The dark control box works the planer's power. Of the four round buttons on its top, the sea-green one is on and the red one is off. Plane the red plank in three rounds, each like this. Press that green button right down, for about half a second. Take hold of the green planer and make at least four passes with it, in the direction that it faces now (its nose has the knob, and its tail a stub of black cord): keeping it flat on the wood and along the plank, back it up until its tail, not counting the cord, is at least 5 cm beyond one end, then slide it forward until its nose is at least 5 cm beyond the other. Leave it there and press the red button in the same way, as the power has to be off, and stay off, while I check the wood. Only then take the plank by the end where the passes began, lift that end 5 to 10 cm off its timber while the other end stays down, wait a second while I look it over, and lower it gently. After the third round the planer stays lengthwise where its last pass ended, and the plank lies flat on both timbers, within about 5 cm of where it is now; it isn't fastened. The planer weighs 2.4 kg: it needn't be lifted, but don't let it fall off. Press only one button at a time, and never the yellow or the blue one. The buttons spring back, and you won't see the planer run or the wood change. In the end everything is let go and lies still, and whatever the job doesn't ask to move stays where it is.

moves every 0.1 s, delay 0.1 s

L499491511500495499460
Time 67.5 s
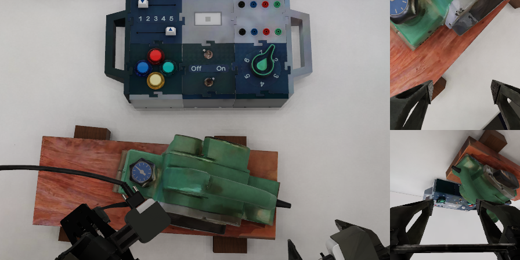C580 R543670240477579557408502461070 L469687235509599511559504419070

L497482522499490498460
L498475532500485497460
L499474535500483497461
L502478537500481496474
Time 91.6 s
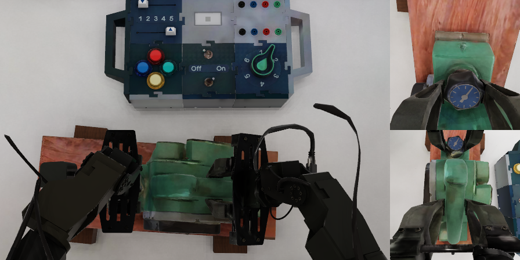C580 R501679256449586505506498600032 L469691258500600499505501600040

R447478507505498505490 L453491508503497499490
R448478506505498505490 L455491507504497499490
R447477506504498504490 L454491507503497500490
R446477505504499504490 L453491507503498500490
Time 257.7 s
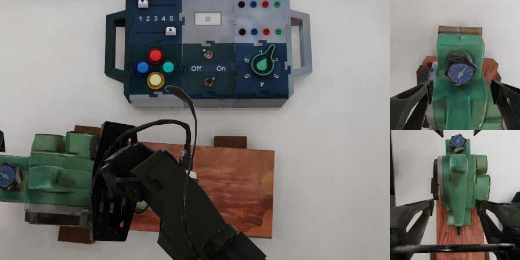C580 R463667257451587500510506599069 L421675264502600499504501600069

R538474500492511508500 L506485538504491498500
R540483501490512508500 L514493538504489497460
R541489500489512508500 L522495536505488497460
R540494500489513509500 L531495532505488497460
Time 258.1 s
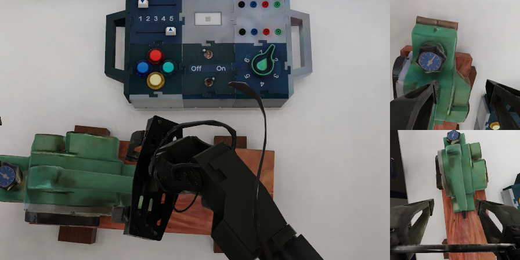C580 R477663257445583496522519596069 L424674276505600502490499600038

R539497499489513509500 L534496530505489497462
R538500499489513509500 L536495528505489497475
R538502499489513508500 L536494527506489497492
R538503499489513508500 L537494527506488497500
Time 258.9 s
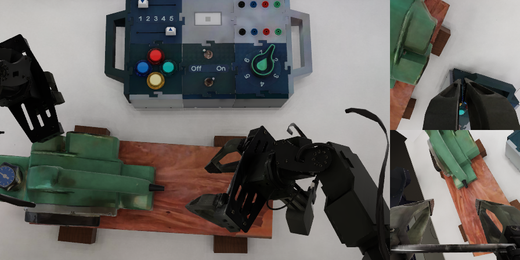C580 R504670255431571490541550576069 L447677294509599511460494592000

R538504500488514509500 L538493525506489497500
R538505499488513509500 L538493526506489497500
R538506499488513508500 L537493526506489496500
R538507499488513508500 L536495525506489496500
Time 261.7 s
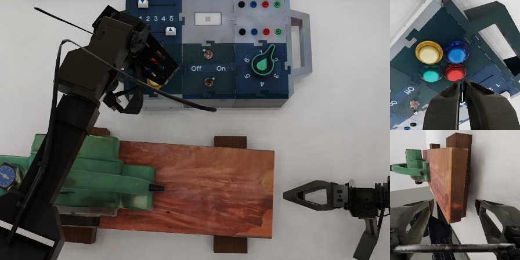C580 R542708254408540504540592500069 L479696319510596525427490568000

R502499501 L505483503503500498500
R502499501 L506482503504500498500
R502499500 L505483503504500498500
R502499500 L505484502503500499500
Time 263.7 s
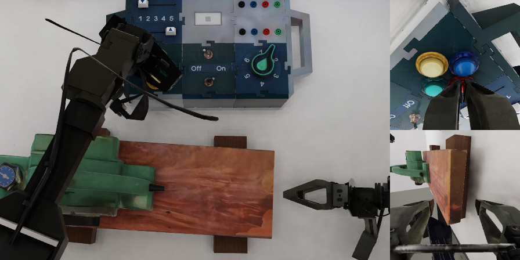C580 R542708254408540505540592500069 L480703319511596527427489568000

L503511496
L504501498500500500500
L505493499501500499500
L505482499
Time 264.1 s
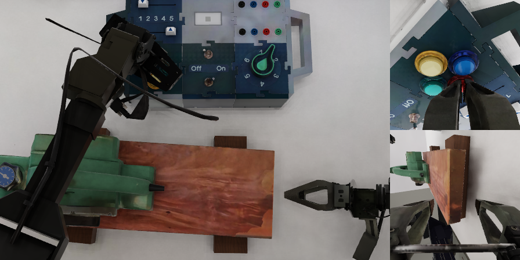C580 R542708254408540506540592499069 L481703319511596527427489568000

L504471498
L504460499
L505449502
L506441500503500498500
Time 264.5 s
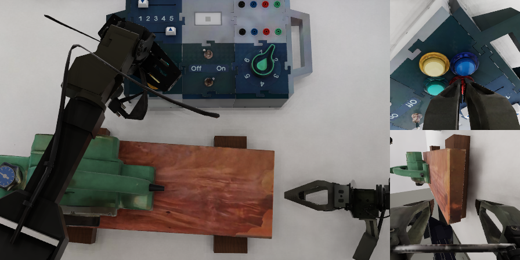C580 R542708254408539506539592499069 L480700317509597522427491568000

L507436497503499498500
L509435490503499498540
L510438484503500498540
L511441478503500498540
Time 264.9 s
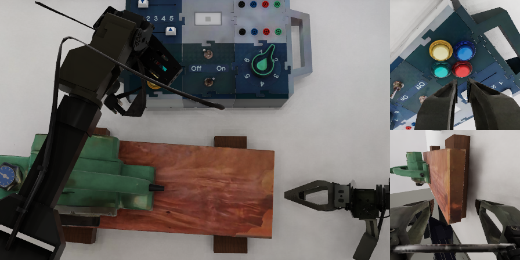C580 R542708254408539506539592499069 L481688314509598520427492568029

L511446474501500498540
L508457483502500498528
L506468491503500498513
L504475497504500498500
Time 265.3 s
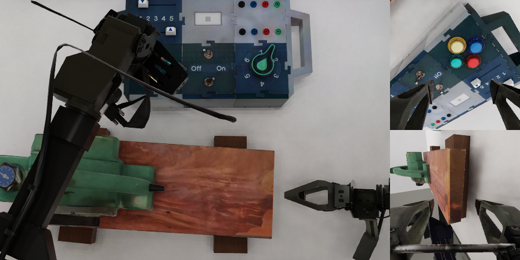C580 R542708254408539506539592499069 L483681308509598518427494568069

L503476499504499498500
L503474500504499498500
L503475499504500498500
L504474500504500498500
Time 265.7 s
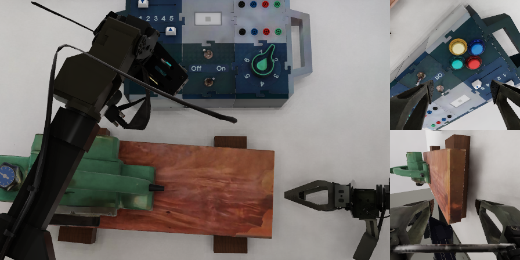C580 R542708254408539506539592499069 L483681308508598518427494568069

L504475500504500498500
L504474500504500498500
L504474501505500498500
L504474501505500498500
L504474501505500498500
L505475501504500497500
L500500500500500500500
L500500500
L500496501
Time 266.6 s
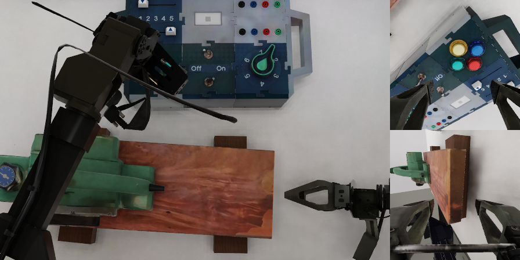C580 R542708254408539506539592499069 L482683307508598516427494568069

L501491500
L502489501
L502489501
L501489501
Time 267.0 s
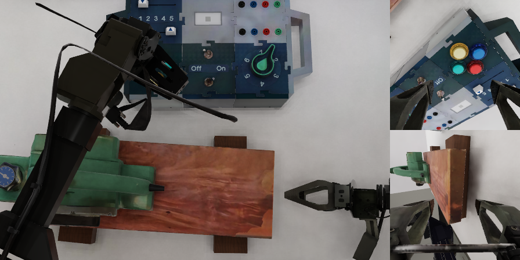C580 R542708254408539506539592499069 L482684307507598516427494568069

L502487501
L501487501
R492504501 L501487501
R484508501499499501500 L501487501
R477510501 L501487501
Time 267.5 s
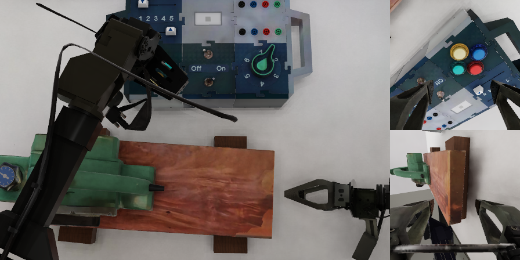C580 R541708255408539507539592498069 L482684307507598516427494568069

R472512499 L501487501
R472511500 L501487501
R472510499 L501487501
R480508498499499500460 L501487502
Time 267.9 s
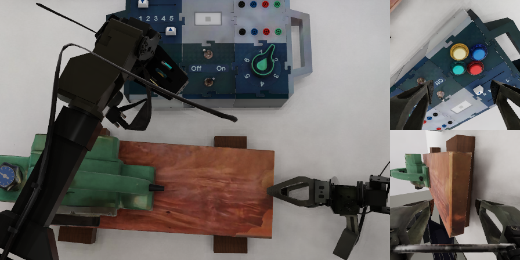C580 R532710256408539506539592499069 L482684307507598516427494568069

R489506497499499500460 L502488501
R495505497499500500460 L501488501
R494502496499499501461 L501489501
R495502497499499501461 L501489501
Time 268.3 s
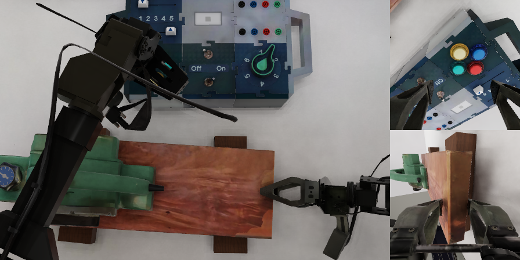C580 R531711256408540507540592498040 L482684307507598516427494568069

R495502497500499501461 L501488501
R495498497499499500490 L501488501
R494494497499499499490 L501489501
R494486498499498496490 L501488501
R493479498499498494490 L501489501
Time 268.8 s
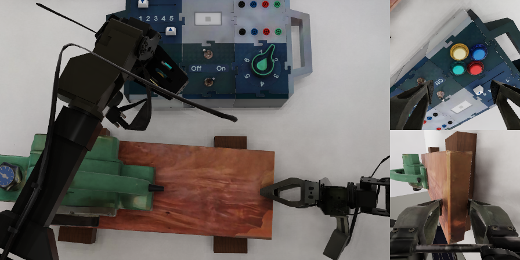C580 R531710255409541507541591497040 L482684307507598516427494568069

R491474498500498493490 L501489501
R491471499500499492490 L501488501
R490471499500499492490 L501490501
R489471500500498492490 L501492500
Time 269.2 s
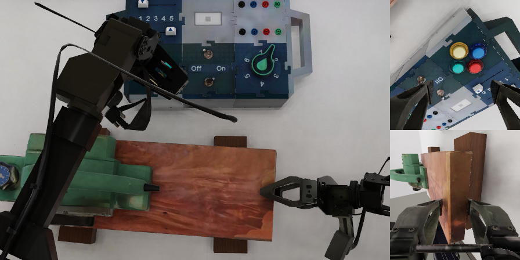C580 R530701255414550506550587496040 L482683307508598516427494568069

R490476500500499493490 L501492501
R491478501501498494490 L501492501
R491484501501498496490 L501493501
R492487502501498497490 L501492501
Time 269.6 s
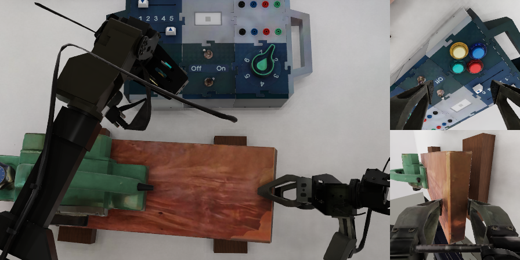C580 R529694255418557506556582495040 L482683307508598516427494568069

R493491502 L501492501
R493494503 L501493501
R494495503 L501493501
R494496504 L501494500
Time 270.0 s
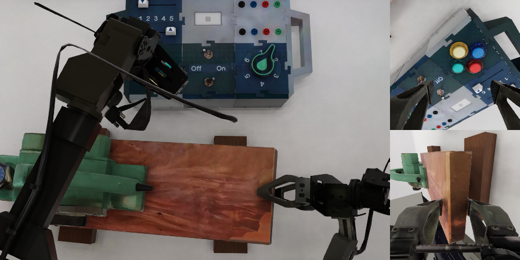C580 R528693254419558505557582494040 L482683307508598516427494568069

R494496503 L501494500
R494496504 L501494501
R494496504 L501495501
R494496504 L501495501
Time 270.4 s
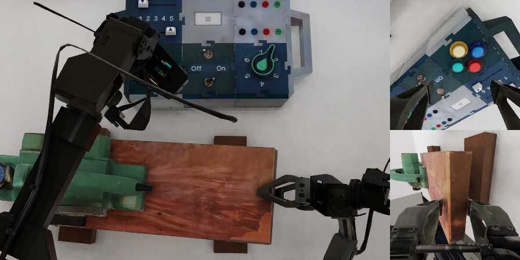C580 R528693254419558505558582494040 L482682307508598517427494568069

R494496503 L502495500
R494496504 L501495501
R494496503 L501495501
R495497503 L501496500
R495496503 L501496501
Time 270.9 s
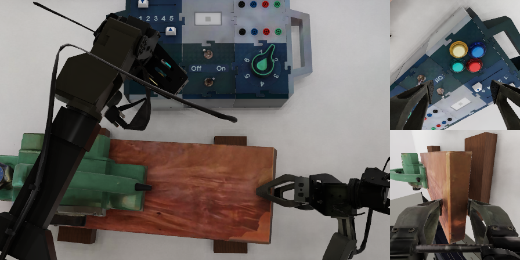C580 R528693255419558505558582494040 L482682308508598517427494568069

R495496502 L501496501
R495496502 L501496500
R496496502 L501496500
R495497502 L501496501
R495497503 L501497501
R495496503 L501496500
R495497502 L501496500
R495496503 L501496501
R495496502 L501497501
R496497503 L501496500
R495496503 L501497500
R495496503 L501497501
R496496503 L501497501
R495496503 L501496500
R495496503 L501496500
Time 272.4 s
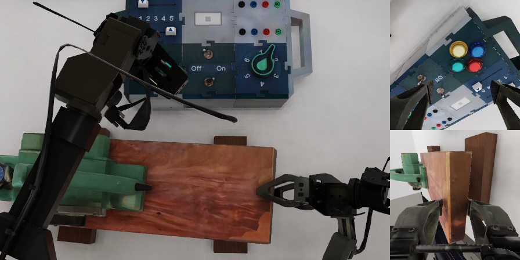C580 R528693255419558505558582494040 L482682308508598517427494568069

R495497502 L501496501
R496496503 L501497501
R495497502 L501496500
R495496502 L501496500
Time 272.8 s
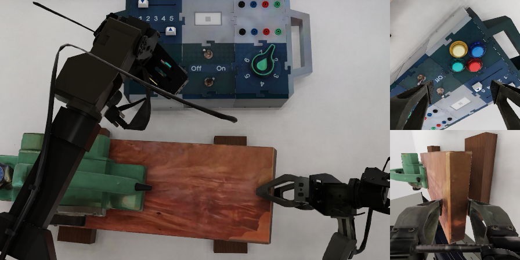C580 R528693255419558505558582494040 L482682308508598517427494568069

R495496503 L501497501
R495496503 L501497500
R497502502502499502490 L501497500
R500508503502499504490 L501497501
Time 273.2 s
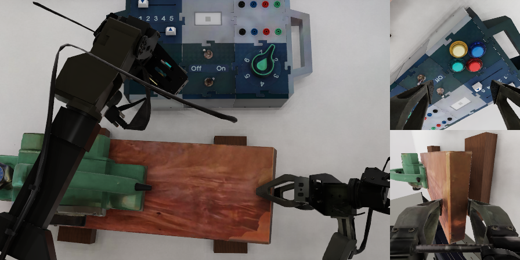C580 R528693255419558505558582495040 L482682308508598517427494568069

R503518504502499507490 L501496501
R506525503502499509490 L501496500
R507527502502499509490 L501497500
R507526502502500509490 L501497500
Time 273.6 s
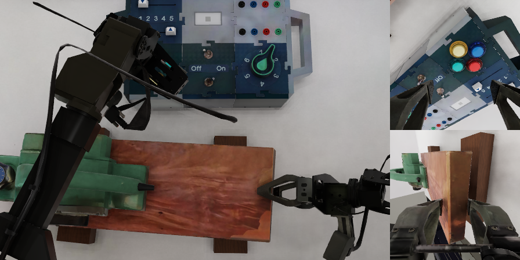C580 R529700255414551505551586496040 L482682308508598517427494568069

R505525502501499509490 L501497501
R504523503501499508490 L501497501
R503519503502500507490 L501497501
R503517502502500506490 L501497500
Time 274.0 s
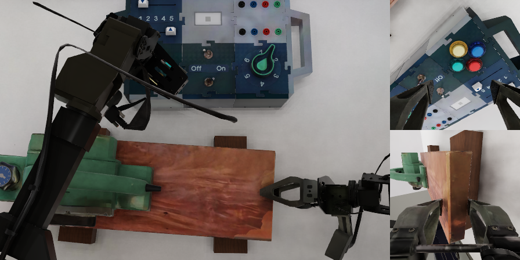C580 R531708255410543505543590497040 L482682308508598517427494568069

R502513502502500505490 L501497500
R502512502501500505490 L501497500
R501509502501500504490 L501498500
R501507501501500503490 L501498500
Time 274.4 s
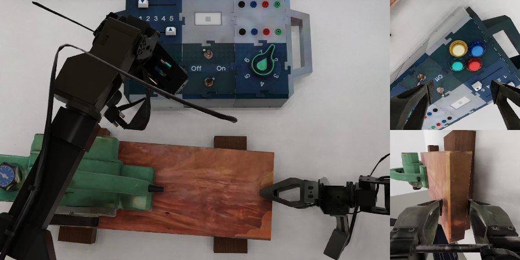C580 R531712255408538505538593497040 L482681308508598517427494568069

R501507502501501501531
R501506502501501500532
R501506501500500500527
R500506499499500500508
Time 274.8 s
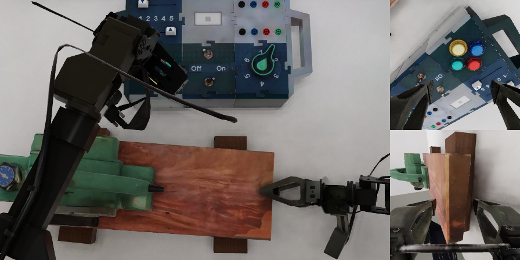C580 R531712256407537506537593499069 L482681308508598517427494568069

R500505498
R500505499
R500505499
R514501495
R528498492
R538492491
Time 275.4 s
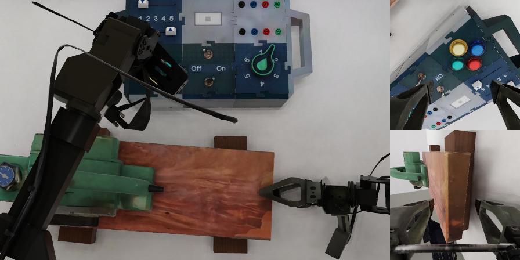C580 R534712254407537504537593499069 L483681308508598517427494568069

R540485491500502499500
R528475492
R516468493
R506463495
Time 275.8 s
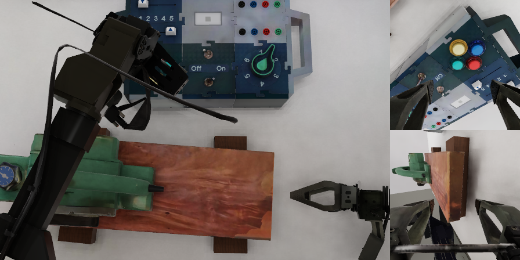C580 R545704253408538507538592499069 L483681308508598518427494568069

R502461496499501500500
R501475496
R502490497
R502500497
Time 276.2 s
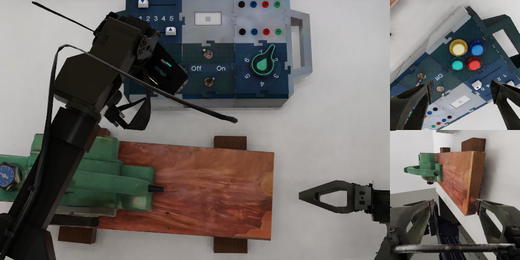C580 R545694253408539507539592499069 L483681308508598518427494568069

R502502497
R501501497
R501501497
R502502498
R502502498
R502502498
R502502498
R502502498
R502502498
R502502498
R501501499
R500501499
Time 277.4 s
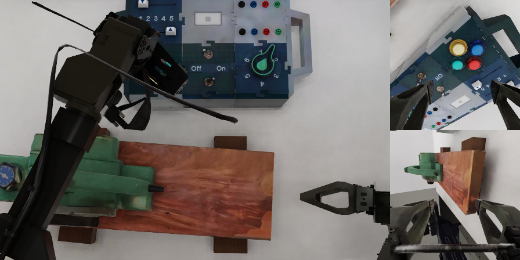C580 R546694252408539507539592498069 L483681308508598518427494568069

hold
hold
hold
hold
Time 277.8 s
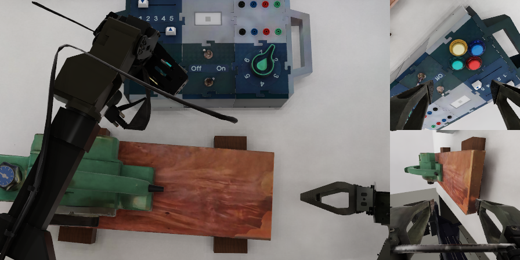C580 R546694252408539507539592498069 L483681308508598518427494568069

hold
hold
hold
hold
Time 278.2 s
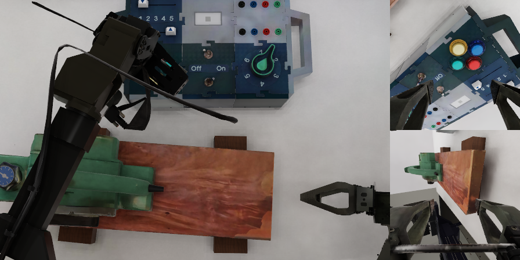C580 R546694252408539507538592498069 L483681308508598518427494568069

hold
hold
hold
hold
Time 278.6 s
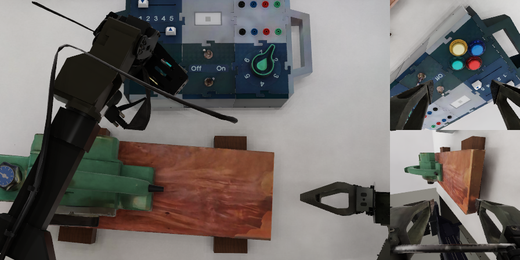C580 R546694252408538507538592498069 L483681308508598518427494568069

done
